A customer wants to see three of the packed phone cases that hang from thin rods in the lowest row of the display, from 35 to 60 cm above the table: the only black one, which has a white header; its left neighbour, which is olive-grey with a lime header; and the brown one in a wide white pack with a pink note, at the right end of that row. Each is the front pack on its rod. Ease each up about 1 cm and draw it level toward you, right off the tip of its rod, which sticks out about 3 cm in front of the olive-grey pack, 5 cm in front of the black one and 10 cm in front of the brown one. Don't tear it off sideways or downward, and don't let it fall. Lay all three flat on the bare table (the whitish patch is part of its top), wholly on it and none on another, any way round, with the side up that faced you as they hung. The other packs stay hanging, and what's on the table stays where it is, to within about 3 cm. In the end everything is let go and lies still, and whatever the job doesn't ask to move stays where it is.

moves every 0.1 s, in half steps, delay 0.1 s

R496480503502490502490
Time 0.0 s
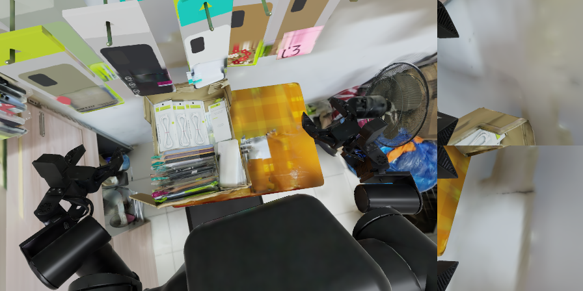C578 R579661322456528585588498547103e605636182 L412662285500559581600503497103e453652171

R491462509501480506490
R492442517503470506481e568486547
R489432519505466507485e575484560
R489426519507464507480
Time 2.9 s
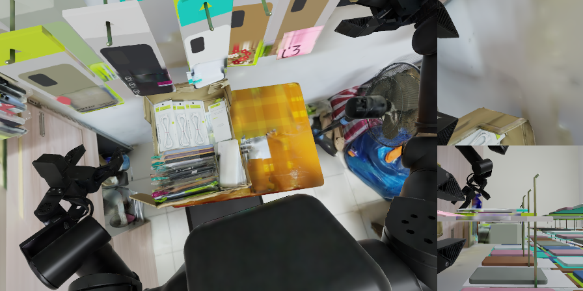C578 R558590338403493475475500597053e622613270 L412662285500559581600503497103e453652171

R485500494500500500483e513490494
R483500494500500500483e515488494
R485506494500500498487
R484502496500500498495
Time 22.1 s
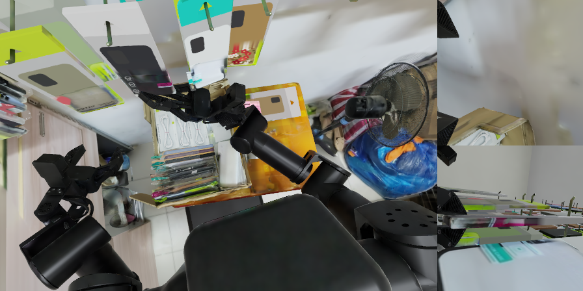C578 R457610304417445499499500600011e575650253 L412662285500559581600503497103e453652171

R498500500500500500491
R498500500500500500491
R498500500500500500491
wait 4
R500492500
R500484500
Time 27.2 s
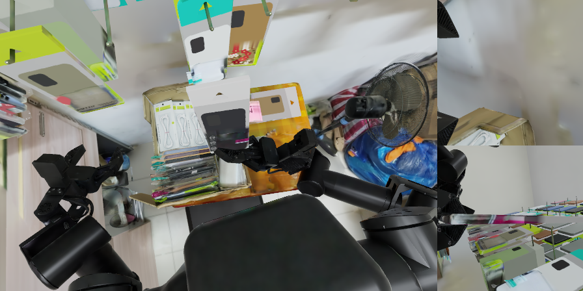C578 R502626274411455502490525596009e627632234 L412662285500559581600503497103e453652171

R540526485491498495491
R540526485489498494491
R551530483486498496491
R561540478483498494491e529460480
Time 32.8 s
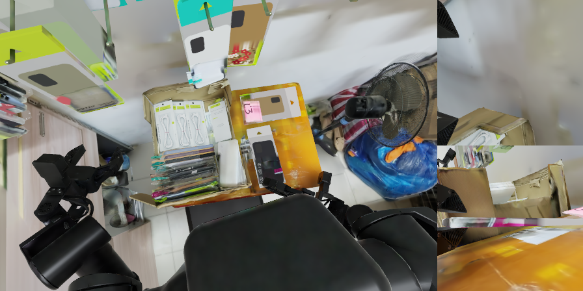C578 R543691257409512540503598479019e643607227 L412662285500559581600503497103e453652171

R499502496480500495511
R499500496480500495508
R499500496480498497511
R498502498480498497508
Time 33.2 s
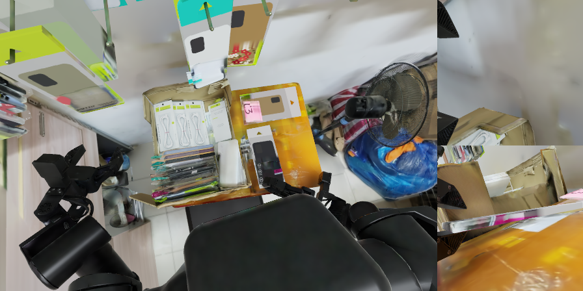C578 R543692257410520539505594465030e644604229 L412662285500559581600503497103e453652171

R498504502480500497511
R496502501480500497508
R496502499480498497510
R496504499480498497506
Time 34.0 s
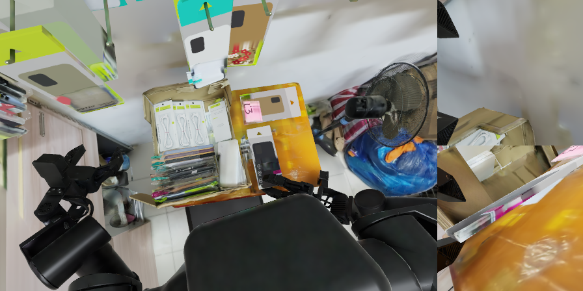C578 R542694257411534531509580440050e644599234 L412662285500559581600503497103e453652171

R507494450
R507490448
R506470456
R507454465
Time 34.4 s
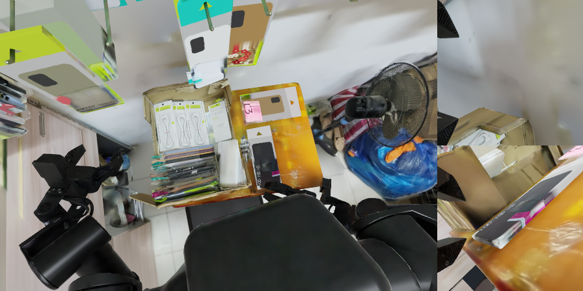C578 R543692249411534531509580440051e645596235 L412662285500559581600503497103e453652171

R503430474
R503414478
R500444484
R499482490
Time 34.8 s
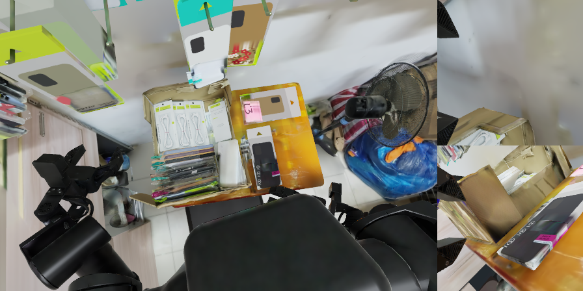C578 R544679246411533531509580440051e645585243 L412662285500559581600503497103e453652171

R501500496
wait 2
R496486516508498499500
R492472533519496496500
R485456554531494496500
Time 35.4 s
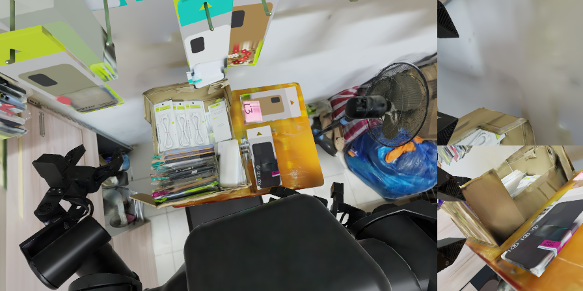C578 R544676247411534531511581443051e644582245 L412662285500559581600503497103e453652171

R479446564537494497500
R477444568541494497500
R473444565541494497500
R470448561539494497500
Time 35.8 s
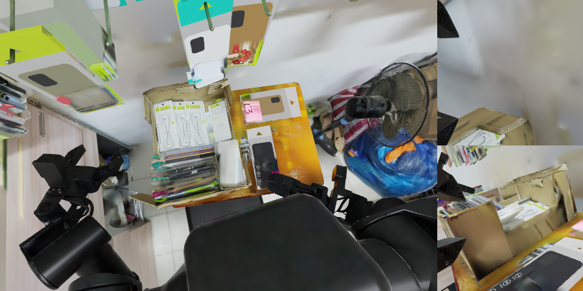C578 R540666259411528535515593466051e643578249 L412662285500559581600503497103e453652171

R466448558539494497500
R462450556539494497500
R457450553538494499500
R451452548538494499500
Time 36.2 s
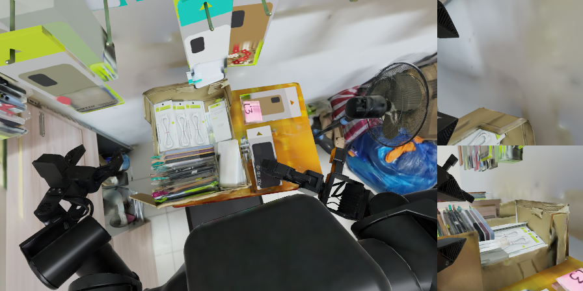C578 R533657270410520537519598493051e643578249 L412662285500559581600503497103e453652171

R448454545538494499500
R444456541538496501500
R445460537538496501500
R464474526524498501500
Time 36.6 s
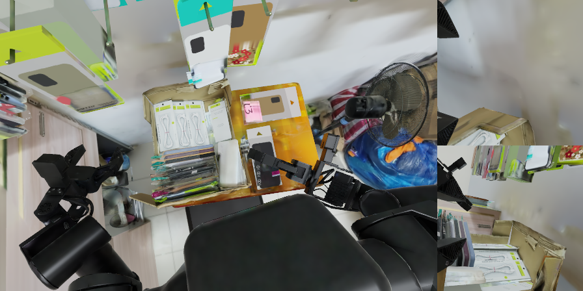C578 R522648277408511537520596521051e644587244 L412662285500559581600503497103e453652171

R461476523524498501500
R446474523531496498500
R459476523524498501500
R455476522524498501500
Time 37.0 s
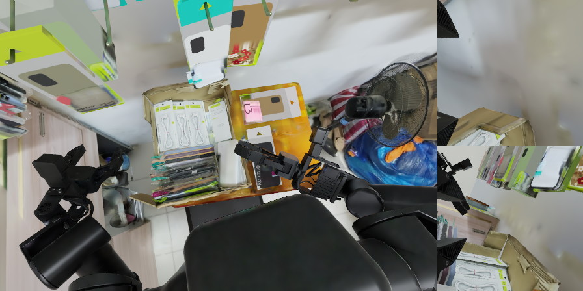C578 R513644281407505536519590539051e643600237 L412662285500559581600503497103e453652171

R443478521528498500500
R451474520524500503500
R451476518524498501500
R440478514530496500500
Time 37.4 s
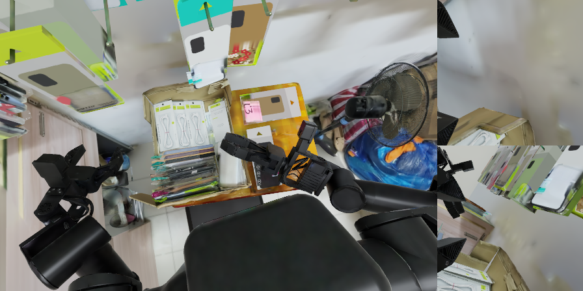C578 R503640284406499535519582554051e639614233 L412662285500559581600503497103e453652171

R448478515526498501500e457572488
R446480515524500501500e453570492
R437478516528500500500
R444480513524498501500
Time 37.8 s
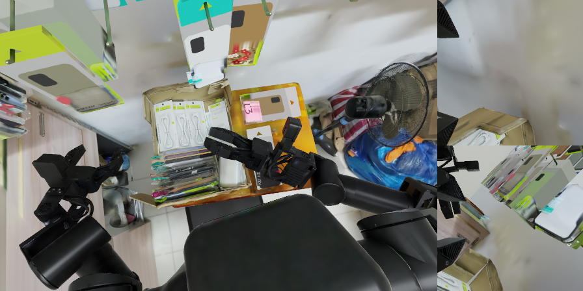C578 R492636286405493532518570569051e631628231 L412662285500559581600503497103e453652171

R442480512524498501500
R434480511528498500500
R442480510524498501500
R442480510524498501500
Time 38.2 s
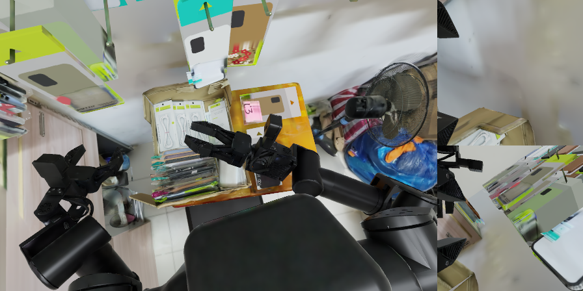C578 R480632287405487529517556581051e620638234 L412662285500559581600503497103e453652171

R434480509528498500500
R440480508524498501500
R440480508524498499500e437532518
R432482509529498498500e431530521
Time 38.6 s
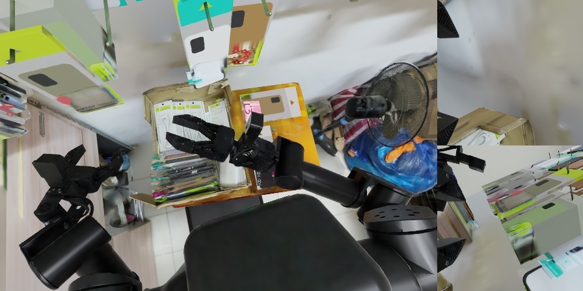C578 R468629289405483525516540590051e608645239 L412662285500559581600503497103e453652171

R440478510524500501500
R440480510524500501500
R438482508524498499500
R443480506522498499500
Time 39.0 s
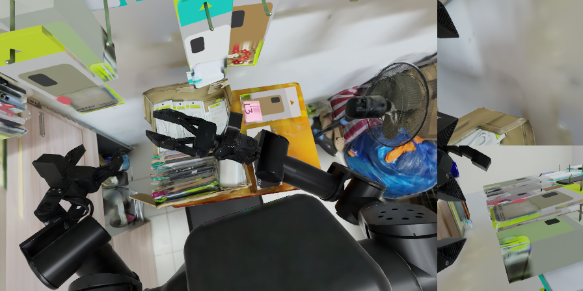C578 R456626290404479521516523596051e597649243 L412662285500559581600503497103e453652171

R467488506514500500500
R473492503512500500500
R471494504512500500500
R469488502512498500500
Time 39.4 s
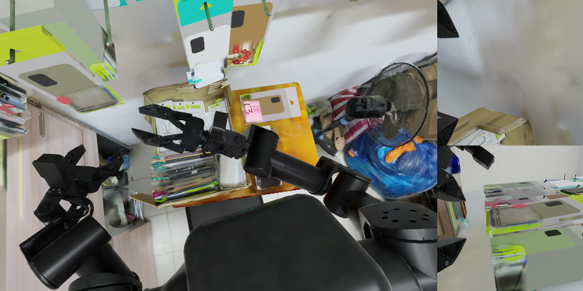C578 R449624291404478519516512598051e590650247 L412662285500559581600503497103e453652171

R475492503510498499500
R481494504508500499500
R484496502506500501500
R484494502506500501500
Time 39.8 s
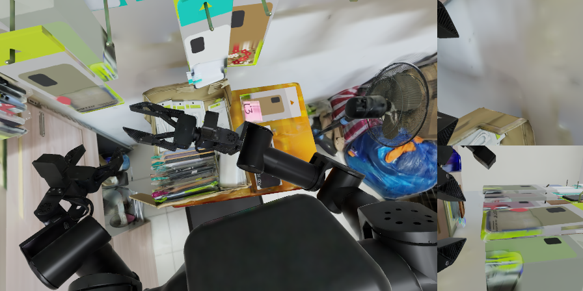C578 R444622292404477517516505599051e585650250 L412662285500559581600503497103e453652171

R484496502508500499500
R484494502508500499500
R490496501
R496498499e500494514
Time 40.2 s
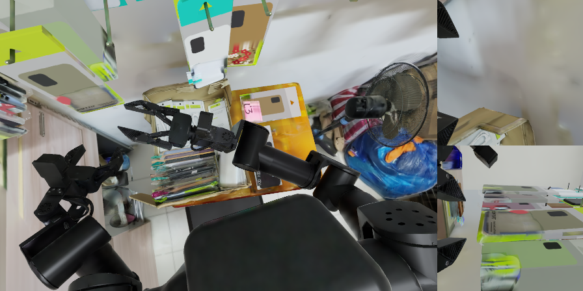C578 R442621292404476516516501599051e583650251 L412662285500559581600503497103e453652171

Re502494512
hold
hold
hold
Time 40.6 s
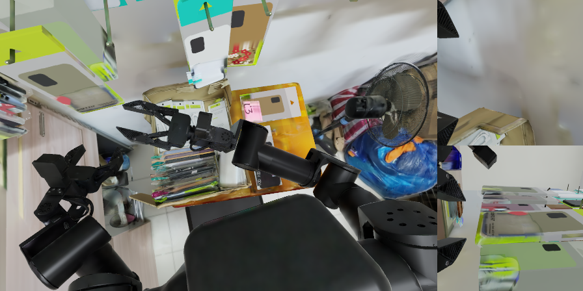C578 R441621292404476515516500599051e582650253 L412662285500559581600503497103e453652171

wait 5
R493476509501500510500
R486452516503500521500
R479440519505500525500
R479442519505500525500
R487464506502500514485e473492519
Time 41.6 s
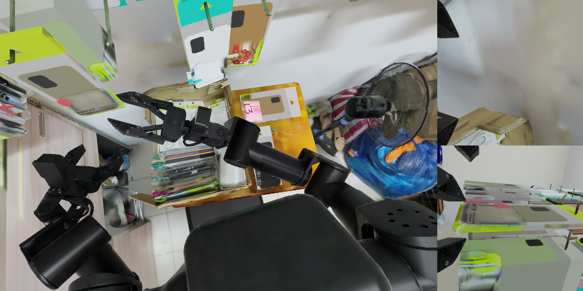C578 R439612295408463515516500599051e576650253 L412662285500559581600503497103e453652171

R493488493501500504485e499490522
R496500483502498498488
R496500485500498498495
R499498492500500500462
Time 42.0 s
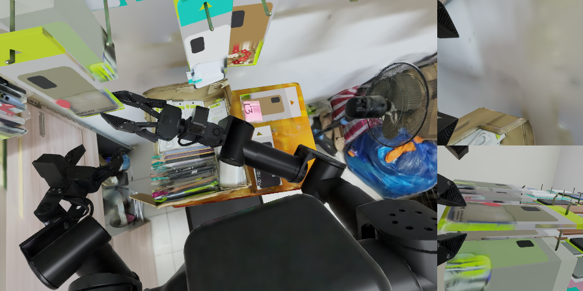C578 R437610295410459515516500599037e574649256 L412662285500559581600503497103e453652171

R499498496500500500463
R500500498500500500472e501496506
R498500498500500500486
R500500498500500500486
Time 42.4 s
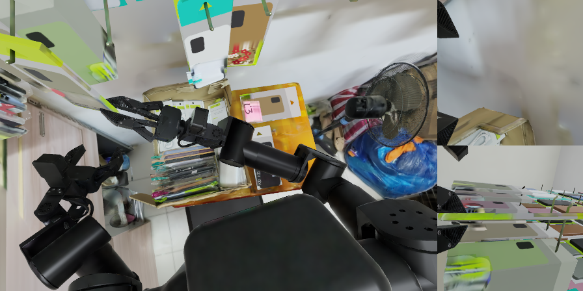C578 R437609294410459515516500599015e574649256 L412662285500559581600503497103e453652171

R500500500500500500486
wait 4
R500492500
R500484500
R504482486
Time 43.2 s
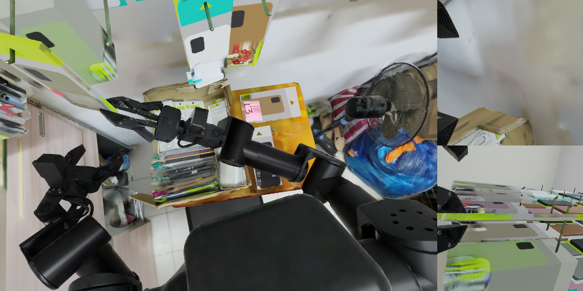C578 R437609294410460515516500599014e574648256 L412662285500559581600503497103e453652171

R508486473
R511496451e524498499
R513500445e527500497
R511498445
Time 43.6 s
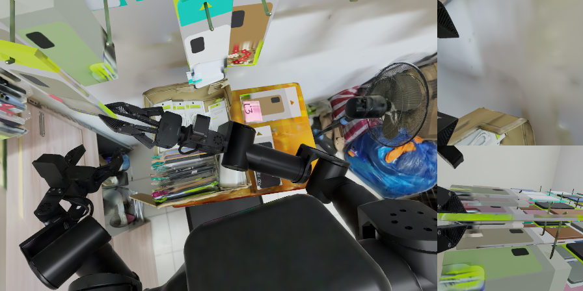C578 R439607288410460516517500599014e577648256 L412662285500559581600503497103e453652171

R506498467
R505502474
R507500475
R508498473
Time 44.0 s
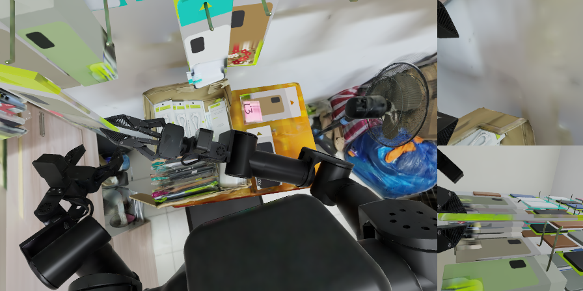C578 R440607282410460515516500599014e580649255 L412662285500559581600503497103e453652171

R505500476
R504500482e507496505
R504500482e507496507
R504496482
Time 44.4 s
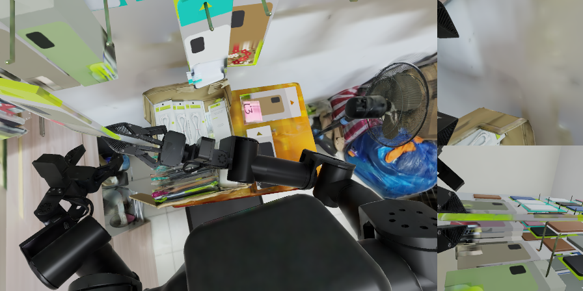C578 R441608278410460515516500599014e582649254 L412662285500559581600503497103e453652171

R504494482
R504496486
R501500492
hold
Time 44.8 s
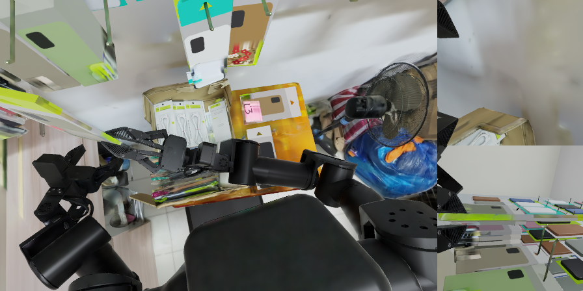C578 R442607275410460515516500599014e583649254 L412662285500559581600503497103e453652171

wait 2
R529508496496496501490
R557516494492492501490
R573522496492492499490
R573520496492492499490
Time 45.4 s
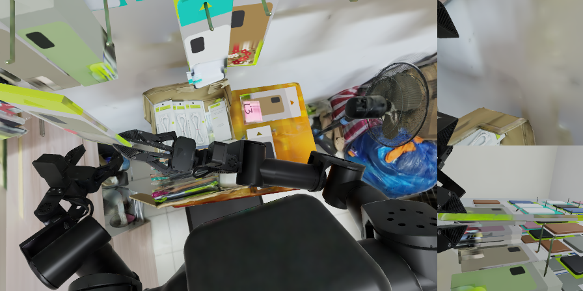C578 R449609274409460513512504599014e589648253 L412662285500559581600503497103e453652171

R573520494492490501490
R545512496494494501490e541492479
R545514498494496499490e541490477
R559514494492494499490
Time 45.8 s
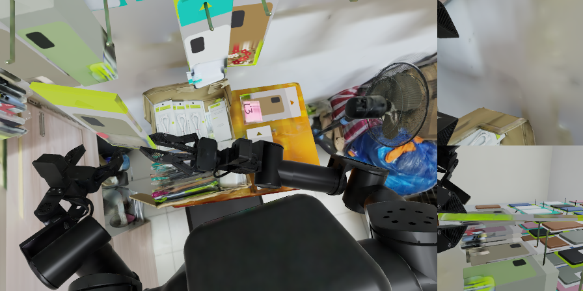C578 R460613273409460510507509599014e602645250 L412662285500559581600503497103e453652171

R573522496490492499490
R545514496494494499490
R545514496494496499490
R559514494492494501490
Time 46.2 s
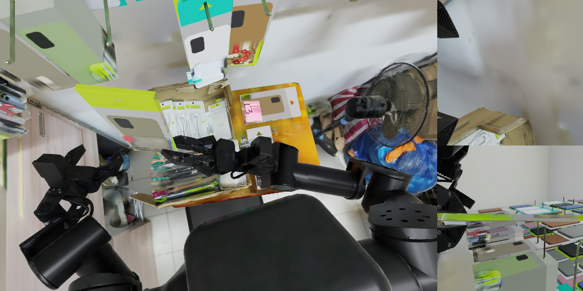C578 R471616272408462508503514599014e612640247 L412662285500559581600503497103e453652171

R571524495490492499490
R545516496494494497490
R545514496494496497490
R559514494492494499490e543468478
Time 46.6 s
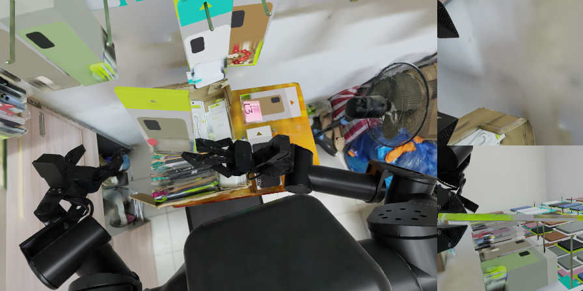C578 R482620271407463506499520598014e621634244 L412662285500559581600503497103e453652171

R572524493490494497490e550458474
R545516496494496499490
R543516496492496499490
R557520496490496499490
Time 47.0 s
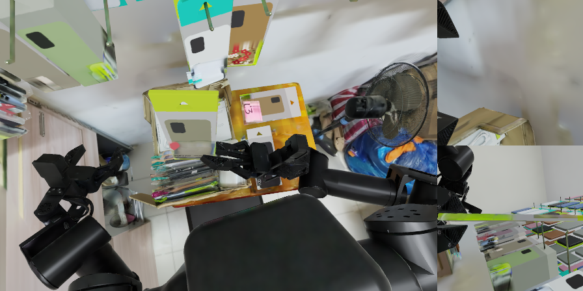C578 R493623270407464505495525597014e628628241 L412662285500559581600503497103e453652171

R570528493489494494490
R545520494492496497490
R543518496492496497490
R557522494488496496490
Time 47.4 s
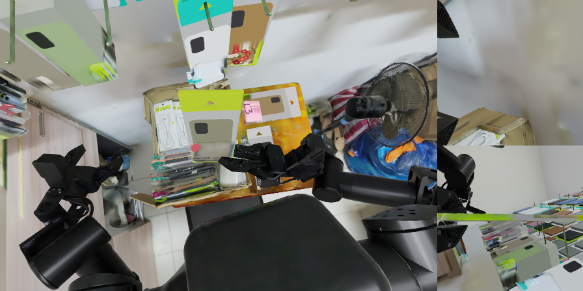C578 R504626269406465504492531595014e635620240 L412662285500559581600503497103e453652171

R570532493489496494490
R543522494492496497490
R543522496490496497490
R557524496486496496490
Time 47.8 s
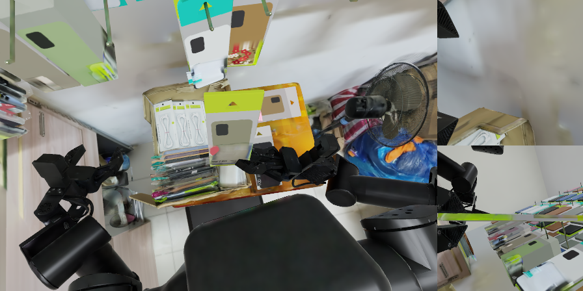C578 R515631269406467503490538592014e639612239 L412662285500559581600503497103e453652171

R570534493485496494490
R543522494490498497490
R541524495490498497490
R555526495486498496490
